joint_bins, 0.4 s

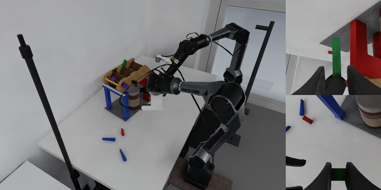R joints 48 96 -78 6 37 27, 298 55 195, 38 51 -78, 36 -85 -38, 14. L joints -10 78 -55 -50 56 -106, 276 108 195, 24 -68 -70, 90 42 -10, 23. Camera -27 787 775, 38 -68 -63, -87 -49 0

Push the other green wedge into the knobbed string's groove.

128 128 128 128 128 128 0 128 129 127 128 128 128 67
